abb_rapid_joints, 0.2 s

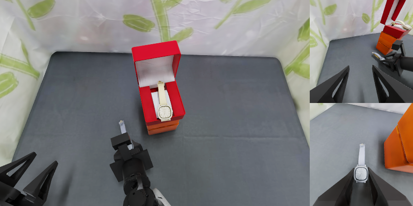R joints 9 -9 37 101 -17 -38 -22, 460 62 35, 70 27 -66, 35 -94 -1, 34. L joints -34 50 -9 -126 38 11 -11, 412 233 169, 85 -35 -40, -38 -93 0, 57. Torso joints -240. Base. Camera 389 -18 552, 38 -2 -92, -3 -100 1
T_ROB_R: MoveAbsJ [8.6,-8.9,36.5,101.2,-16.6,-38.2,-21.9], vmax, fine, tool0;
T_ROB_R: g_MoveTo 34.3;
T_ROB_L: MoveAbsJ [-33.8,50.0,-9.4,-125.7,37.7,10.7,-10.7], vmax, fine, tool0;
T_ROB_L: g_MoveTo 57.3;
Set_torso [-240.2];
Set_base [0.0,0.0,0.0];

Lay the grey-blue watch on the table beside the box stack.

T_ROB_R: MoveAbsJ [7.1,-6.8,36.0,98.1,-17.0,-37.9,-24.7], vmax, fine, tool0;
T_ROB_R: g_MoveTo 26.4;
T_ROB_L: g_MoveTo 57.9;
Set_base [0.0,-0.1,0.0];
